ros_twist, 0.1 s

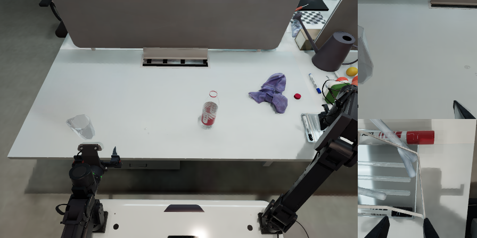R 334 -583 77, 1 -19 -98, -100 6 -2, 32. L 234 303 104, 95 1 -32, 1 -100 1, 88. Camera -123 20 841, 56 0 -83, 1 -100 1

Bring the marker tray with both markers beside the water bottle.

right_twist: {linear: {x: 0.008, y: -0.023, z: -0.014}, angular: {x: 0.09, y: 0.05, z: -0.13}}
right_gripper: {position: 0.031}
left_twist: {linear: {x: 0.000, y: 0.000, z: 0.000}, angular: {x: 0.00, y: 0.00, z: 0.00}}
left_gripper: {position: 0.088}
